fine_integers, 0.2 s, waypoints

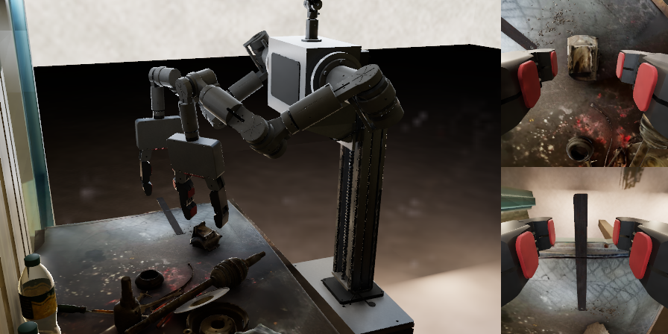R 528 -364 61, 0 3 -100, -100 -4 0, 106. L 454 49 111, -14 -10 -98, -61 79 1, 106. Base. Camera 811 1573 856, -30 -89 -34, -95 32 0
52774,-36443,6147,-22502,21547,343,10600,45409,4894,11109,9562,-28124,731,10600,0,0,0

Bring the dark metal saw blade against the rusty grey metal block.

52790,-37837,7678,-22509,21527,340,10562,44919,7488,12116,9600,-28156,729,10593,0,1,-3
